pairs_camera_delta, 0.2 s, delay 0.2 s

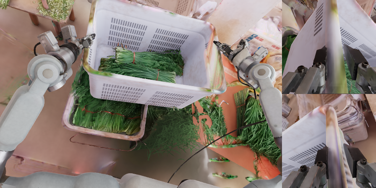R 391 -264 950, -36 -63 69, 68 33 66, 25. L -207 -243 761, 24 -59 77, 90 -15 -41, 25. Camera 1411, 23 -36 -91

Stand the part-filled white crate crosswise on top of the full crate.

R: position x=-41 y=-20 z=-42 rotation rx=+3.6 ry=-2.1 rz=-0.1 grip=-25 | L: position x=-32 y=+3 z=-25 rotation rx=+1.9 ry=+1.0 rz=-1.0 grip=-25
